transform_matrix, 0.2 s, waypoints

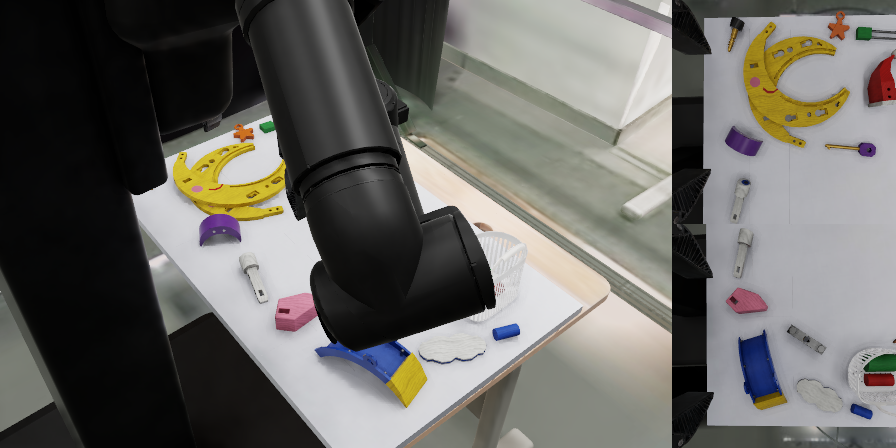R 98 -174 215, 6 0 -100, 0 -100 0, 108. L 101 208 218, 7 0 -100, 0 -100 0, 108. Camera -320 -720 898, 45 58 -68, 79 -61 0
right matrix: 0.998 0.001 0.062 0.098 0.001 -1.000 0.005 -0.174 0.062 -0.005 -0.998 0.215; gripper: 0.108
left matrix: 0.998 0.002 0.068 0.101 0.001 -1.000 0.003 0.208 0.068 -0.003 -0.998 0.218; gripper: 0.108

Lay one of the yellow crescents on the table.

right matrix: 0.999 0.006 0.051 0.093 0.006 -1.000 0.007 -0.174 0.051 -0.007 -0.999 0.215
left matrix: 0.998 0.003 0.058 0.096 0.003 -1.000 0.002 0.207 0.058 -0.001 -0.998 0.217
